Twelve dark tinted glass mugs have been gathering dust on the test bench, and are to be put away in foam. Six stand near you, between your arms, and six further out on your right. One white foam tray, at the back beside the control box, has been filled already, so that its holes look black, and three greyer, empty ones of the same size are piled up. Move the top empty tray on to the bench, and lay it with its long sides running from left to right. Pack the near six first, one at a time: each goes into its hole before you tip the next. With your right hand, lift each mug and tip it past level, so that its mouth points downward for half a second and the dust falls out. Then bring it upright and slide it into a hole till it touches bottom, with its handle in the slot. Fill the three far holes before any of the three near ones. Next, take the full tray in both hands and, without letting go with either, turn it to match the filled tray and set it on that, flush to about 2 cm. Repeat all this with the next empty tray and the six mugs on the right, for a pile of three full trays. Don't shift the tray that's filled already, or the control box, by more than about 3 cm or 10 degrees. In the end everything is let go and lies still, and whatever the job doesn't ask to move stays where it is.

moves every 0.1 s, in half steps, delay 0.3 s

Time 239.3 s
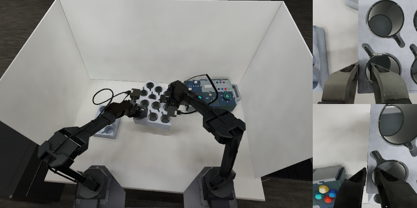C559 R522716374499600499402500519011 L470716367507595531403500523015

R501482583506528502490 L501478632507522497490
R500480585506528502490 L501476632507522497490
R496478583506528502490 L500472634508522496490
R495478581506528502490 L499470631508522496490
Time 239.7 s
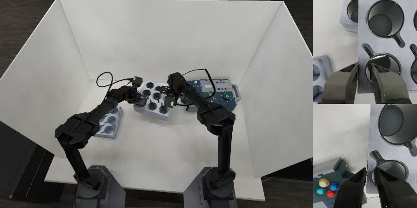C559 R523716389500600499406500535011 L470718390513595528408501539015

R493474578508528503490 L501468625509522497490
R494474564508522503490 L500466605509516497490
R496476551508518503490 L501464586509512497490
R496482534508512503490 L499472558511508498490
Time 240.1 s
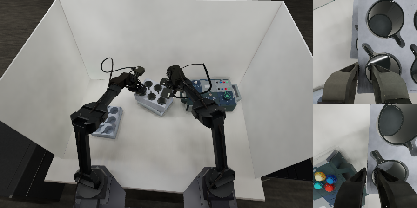C559 R523717401500600498413501549011 L471719410518595525414502552015

R494488523508508503490 L497478539511504498490
R493496514508506503490 L495482528511500498490
R492498512508506503490 L495486525511500498490
R494502508508504503490 L494492523511500498490
